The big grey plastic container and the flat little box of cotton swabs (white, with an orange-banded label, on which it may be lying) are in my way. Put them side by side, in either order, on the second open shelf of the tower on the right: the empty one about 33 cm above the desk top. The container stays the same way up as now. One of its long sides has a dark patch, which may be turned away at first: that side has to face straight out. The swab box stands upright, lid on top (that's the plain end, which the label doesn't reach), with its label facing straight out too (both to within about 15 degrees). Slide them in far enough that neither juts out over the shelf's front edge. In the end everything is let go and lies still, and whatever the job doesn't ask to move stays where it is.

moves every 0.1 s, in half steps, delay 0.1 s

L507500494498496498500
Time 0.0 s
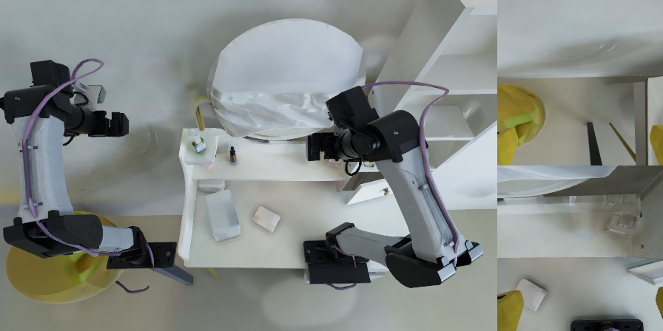C559 R553642347502588548600498501094 L400643365499588547600500503095

L513500491497492496500
L534500479494488493500
L559498470494486491500
L575496458494484489500
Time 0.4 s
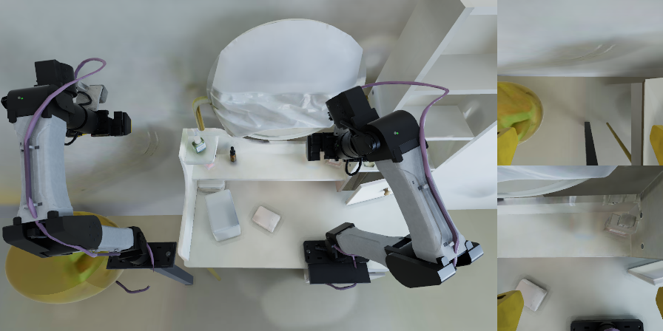C559 R553642347502588548600498501094 L405643365500589545600498505095

L579492449495482487500
L571494447493480487500
L569500447494480489500
L567504450492482489500
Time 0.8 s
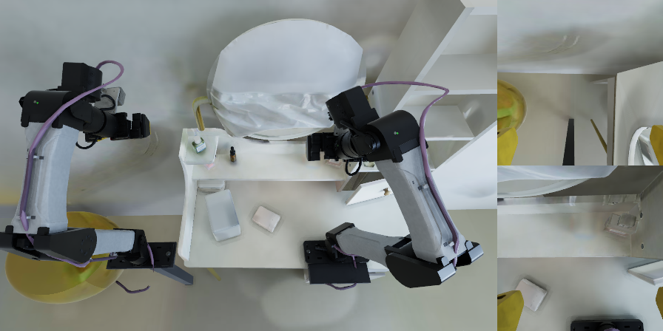C559 R553642347502588548600498501094 L419641360505589545599491507095

L569504449494482489500
L541504461494482493500
L539506459494482493500
L544508456497482495500
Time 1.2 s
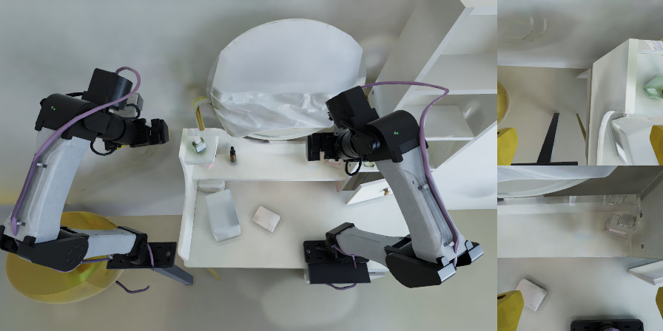C559 R553642347502588548600498501094 L431641355508589544598486510095

L559508449496486493500
L539506459497486495500
L531514461497482496500
L534522456496482499500
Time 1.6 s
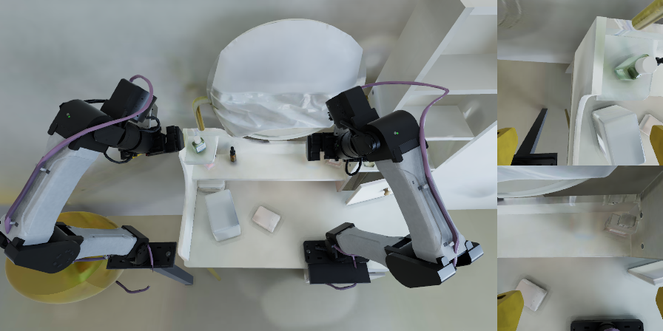C559 R553642347502588548600498501094 L441642349512589543597481512095

L548528447494486499500
L533520461496486499500
L524530467495482503500
L528544466493482506500
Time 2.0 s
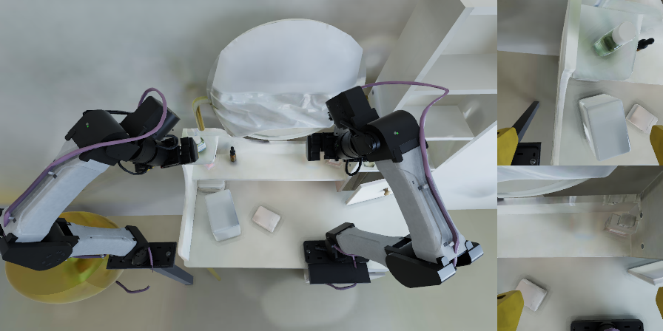C559 R553642347502588548600498501094 L451646341514590541597479513095

L539556459491484508500
L532546469493486507500
L529546474495484507500
L531550471495484507500
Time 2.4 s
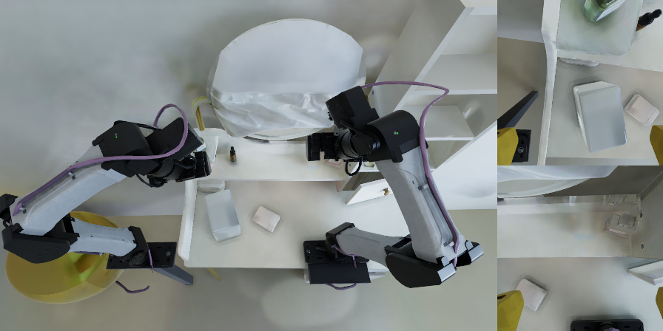C559 R553642347502588548600498501094 L458653335511592537597482517095

L535560462494486509500
L527550472496486509500
L524552477498486509500
L526556478498488509500
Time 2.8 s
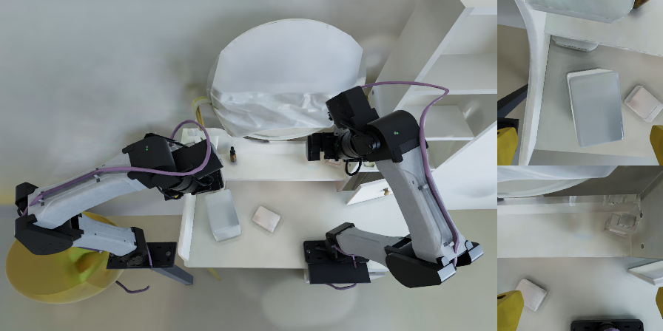C559 R553642347502588548600498501094 L466661329508594533597485520095

L531566471496490511500
L532576475495490513500
L529576482495490513500
L518562488494490511500
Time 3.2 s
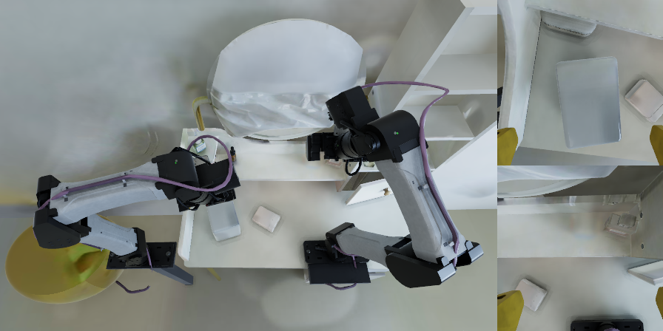C559 R553642347502588548600498501094 L472672325503595530597490523095

L514554491496490509500
L510546490495492507500
L505544487494494509500
L500536488494496509500
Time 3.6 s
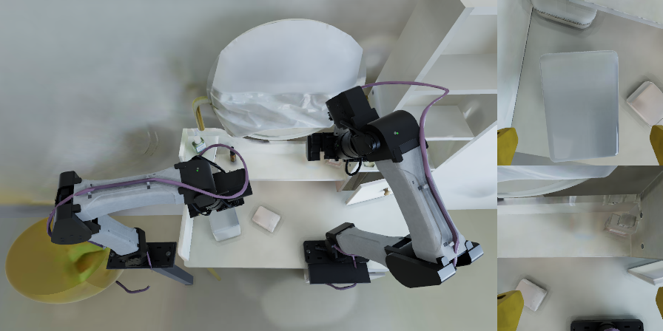C559 R553642347502588548600498501094 L476680324500596529596492527095

L496532489494496509500
L494528489494498511500
L491528487494498511500
L491528487495498513500
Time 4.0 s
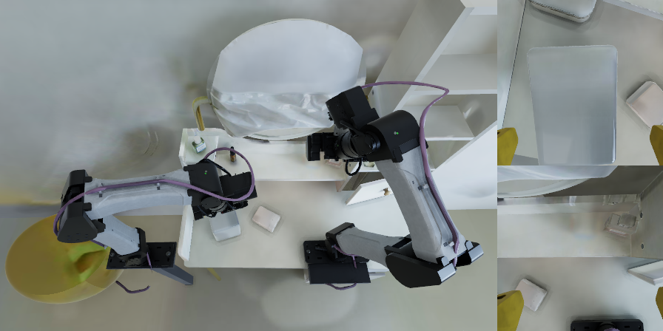C559 R553642347502588548600498501094 L478683324499596527596493528095

L487524488496498511500
L485524489497498513500
L485526489495498513500
L483522489495500513500
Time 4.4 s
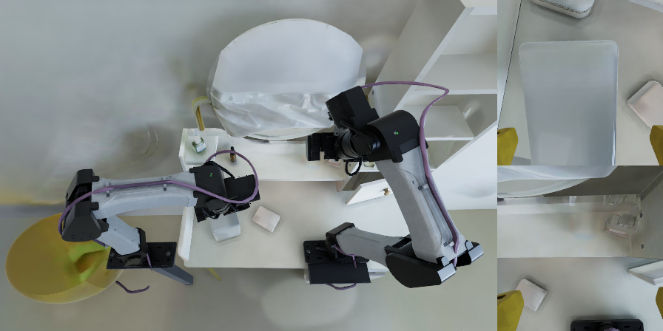C559 R553642347502588548600498501094 L479685324498596527595494529095

L482518489497500513500
L480512490496500511500
L480510490496500511500
L480510490496500511500
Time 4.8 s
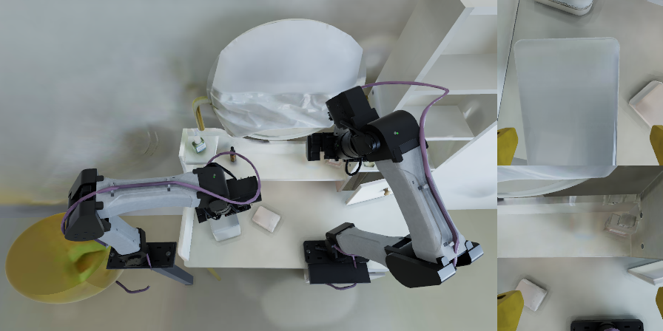C559 R553642347502588548600498501094 L479687323497596526595495529095

L480510490496500511500
L480508492496500511500
L484506493498500509500
L489502496499500506500
L491502498
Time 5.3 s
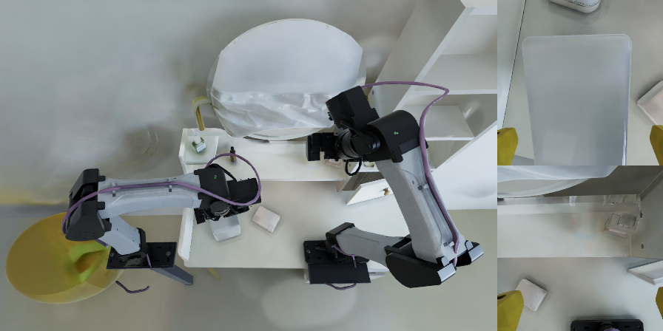C559 R553642347502588548600498501094 L477688322494597525596499529095

L496500499
hold
hold
hold
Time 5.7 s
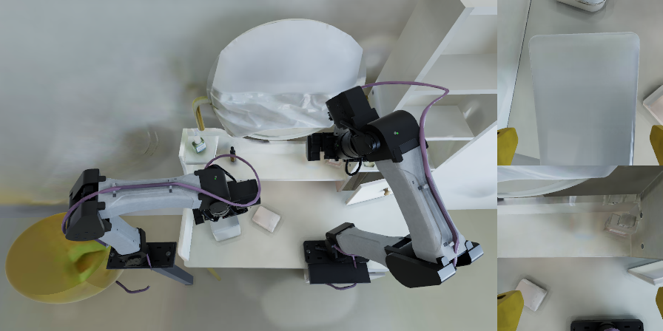C559 R553642347502588548600498501094 L477688322492597525596500529095

hold
L509506504501500496500
L516512507503498493500
L516530509503498493500
L515542511503498493500
L511548512
L513546512501498496500
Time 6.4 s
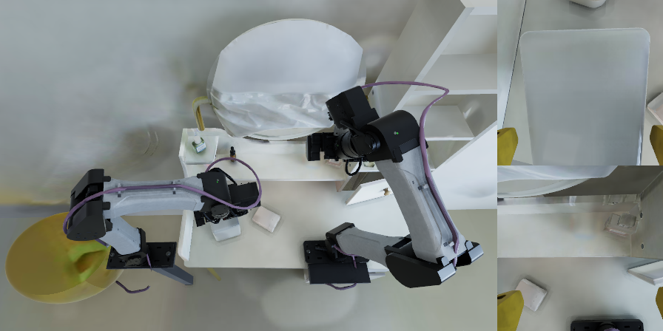C559 R553642347502588548600498501094 L476694322492597525596501530095

L515538511501500494500
L515534511503500493500
L510528510501500494500
L508524511
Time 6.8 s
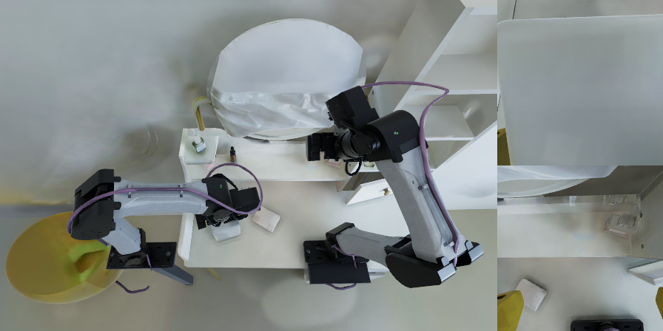C559 R553642347502588548600498501094 L476700322491597524596501530095

L508518511501500496500
L506514509
L508508509502500498470
L506504509502500498470
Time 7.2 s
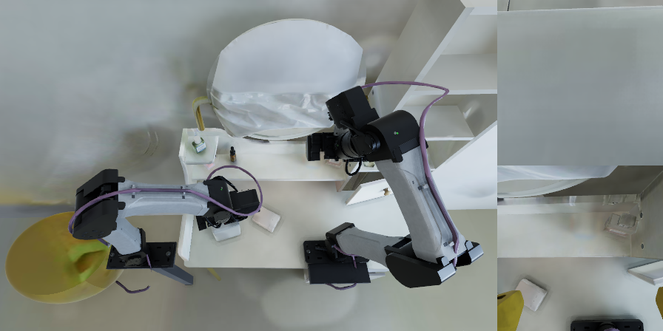C559 R553642347502588548600498501094 L477702322492597525595500530085

L504502507502500498480
L504502507502500498480
L504502507502500498480
L497492507500500502490
L491484504499500504490
L498466502500500502490
L505450503502500498490
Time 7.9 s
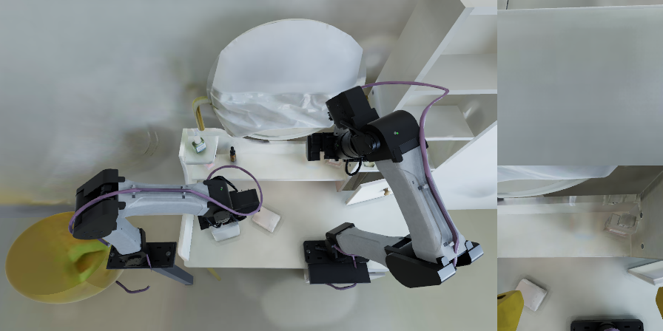C559 R553642347502588548600498501094 L476702322491597524595502530085

L511452502
L511462502
L504472501
L502474502
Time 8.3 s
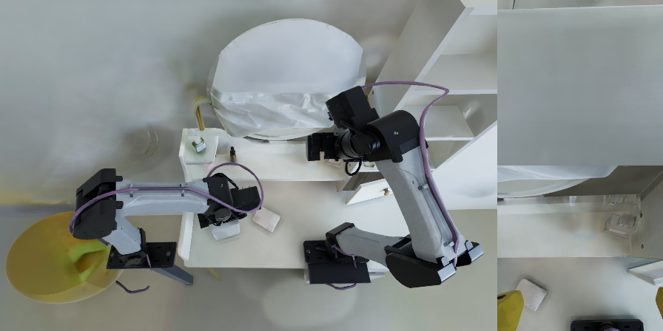C559 R553642347502588548600498501094 L476699322491597524595502530085

L504474501
L506476501
L506480501
L502486502
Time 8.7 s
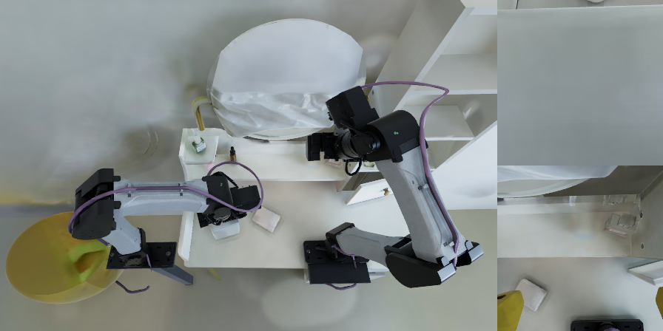C559 R553642347502588548600498501094 L477697323492597525595500530085

L500494502
hold
hold
hold
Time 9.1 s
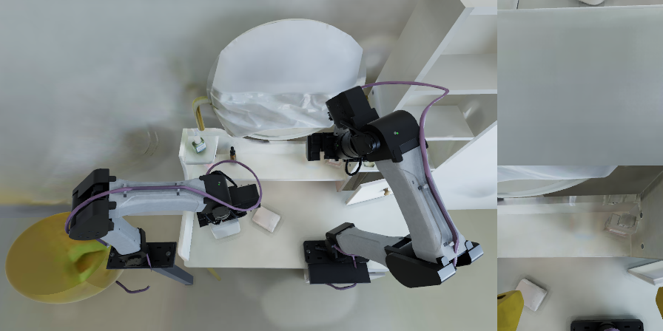C559 R553642347502588548600498501094 L477696323493597525595500530085

L502502502500506500490
L504502501500512500490
L506502501500524500490
L508502500500532500490
L508502500500544498490
L504506499498550500490
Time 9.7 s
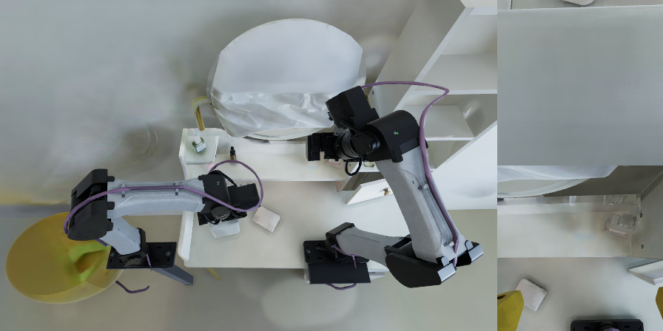C559 R553642347502588548600498501094 L478695323496597526598500518085

L502510498498556500490
L503512495498560500490
L505512495496560501490
L507512494496562499490
